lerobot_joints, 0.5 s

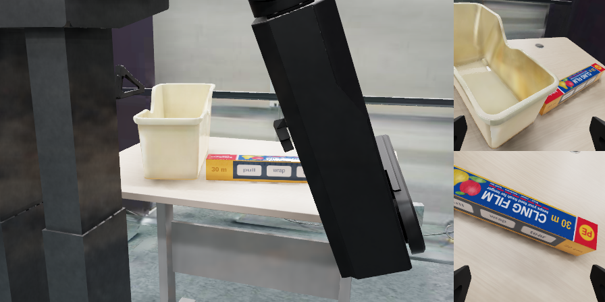R joints -13 18 9 -105 -15 20 63, 474 -181 125, 73 24 -64, 50 -83 24, 99. L joints -4 -20 6 126 41 -9 -50, 382 202 227, 85 -45 -26, -42 -89 17, 100. Camera -462 -315 342, 92 31 -25, 32 -95 0
{"right_j1.pos": -13.2, "right_j2.pos": 18.4, "right_j3.pos": 9.0, "right_j4.pos": -105.3, "right_j5.pos": -15.1, "right_j6.pos": 20.3, "right_j7.pos": 62.9, "right_grip.pos": 99, "left_j1.pos": -4.2, "left_j2.pos": -19.8, "left_j3.pos": 6.3, "left_j4.pos": 126.4, "left_j5.pos": 41.5, "left_j6.pos": -9.5, "left_j7.pos": -50.1, "left_grip.pos": 100}

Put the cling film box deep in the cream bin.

{"right_j1.pos": -26.7, "right_j2.pos": 21.4, "right_j3.pos": 18.5, "right_j4.pos": -94.0, "right_j5.pos": -23.4, "right_j6.pos": 34.4, "right_j7.pos": 72.8, "right_grip.pos": 99, "left_j1.pos": 4.6, "left_j2.pos": -25.4, "left_j3.pos": 4.8, "left_j4.pos": 116.2, "left_j5.pos": 57.8, "left_j6.pos": -18.7, "left_j7.pos": -49.6, "left_grip.pos": 99}
